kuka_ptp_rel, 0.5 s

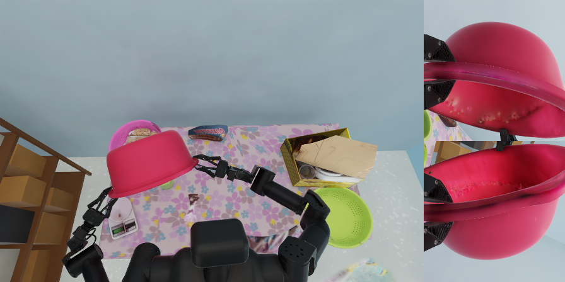R joints -46 -41 72 -96 -27 -24 11, 447 95 376, 30 95 8, 85 -31 43, 26. L joints 33 24 46 -97 37 -33 -66, 312 457 370, 85 -53 7, -45 -79 -42, 24. Camera 65 -3 1370, 44 1 -90, -1 -100 -2

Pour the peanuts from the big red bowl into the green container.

R: PTP_REL {A1 3.62, A2 0.71, A3 -1.84, A4 2.39, A5 5.68, A6 -5.23, A7 -1.25}
R: GRIP(0.0)
L: PTP_REL {A1 -2.92, A2 -2.99, A3 -0.49, A4 3.64, A5 -0.31, A6 -6.24, A7 -3.72}
L: GRIP(0.0)
